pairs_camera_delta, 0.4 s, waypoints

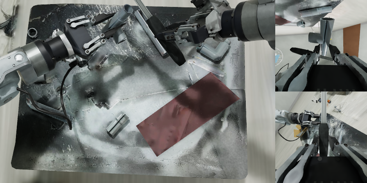R 53 -124 693, -74 -1 67, 57 -55 61, 28. L -44 -162 745, 82 -48 32, -51 -86 4, 28. Camera 846, -1 -21 -98

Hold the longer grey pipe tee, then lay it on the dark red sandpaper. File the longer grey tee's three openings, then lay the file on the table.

R: position x=-2 y=+1 z=-1 rotation rx=-0.1 ry=-0.1 rz=-0.2 grip=-28 | L: position x=+7 y=+9 z=+0 rotation rx=-0.5 ry=-0.9 rz=+0.2 grip=-28
